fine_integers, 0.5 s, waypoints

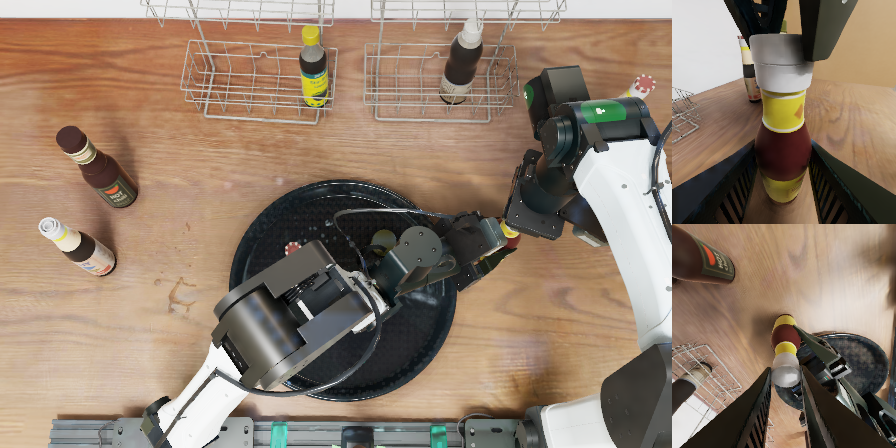R 293 -217 183, 1 -1 -100, -94 34 -2, 29. L 293 -213 95, 38 -91 -17, -92 -39 -1, 48. Camera 28 30 896, 34 1 -94, 0 -100 0
29317,-21707,18304,-17978,25695,-272,2948,29330,-21289,9469,16458,-11048,13870,4757

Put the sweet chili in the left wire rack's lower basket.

29306,-21441,18558,-18128,25449,-14,4448,29111,-21377,9277,16455,-11113,13715,309
